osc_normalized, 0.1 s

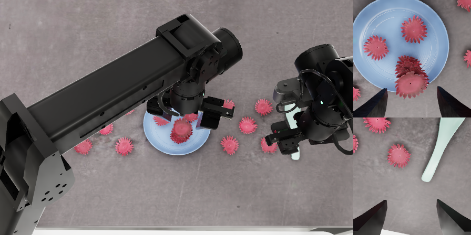R 233 -244 95, -1 0 -100, 26 -96 0, 54. L 278 -22 95, -1 0 -100, -26 -97 1, 54. Camera -5 6 730, 42 -2 -91, 0 -100 2

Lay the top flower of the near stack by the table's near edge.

[0.000, 0.000, 0.000, 0.000, 0.000, 0.000, -0.26, 0.000, 0.000, -0.003, 0.000, 0.000, 0.000, -0.23]
